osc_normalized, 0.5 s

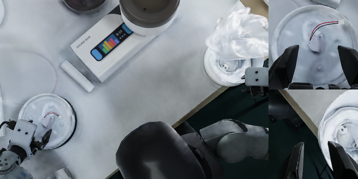R 46 -343 114, 30 39 -87, 79 -61 -1, 31. L 286 225 120, 35 -58 -74, -86 -51 -1, 56. Camera 109 17 987, 13 -9 -99, -57 -82 0

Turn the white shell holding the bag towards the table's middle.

[0.003, 0.006, 0.000, 0.000, -0.003, 0.006, 0.25, -0.007, 0.033, -0.007, 0.023, 0.040, 0.010, -0.35]
